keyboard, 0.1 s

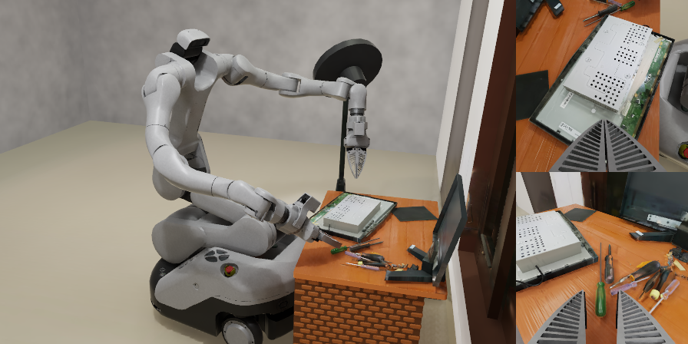R 246 797 1522, 71 58 40, 49 0 -87, 44. L 394 725 1947, -3 90 -44, -100 0 8, 0. Base. Camera 847, 0 34 94, 100 0 0

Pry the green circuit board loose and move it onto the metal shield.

R> d1 f5 w3
